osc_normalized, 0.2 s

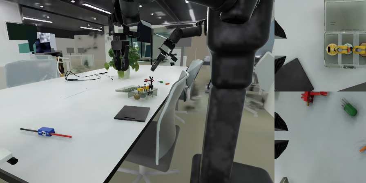R 462 -370 126, 49 27 -83, -43 90 4, 17. L 474 130 193, -2 -3 -100, -94 34 1, 32. Camera 89 833 297, 38 -89 -28, -92 -39 -1

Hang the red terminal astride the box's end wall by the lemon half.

[0.023, -0.147, -0.067, -0.020, 0.011, -0.098, 0.65, 0.000, 0.000, 0.000, 0.000, 0.000, 0.000, 0.32]
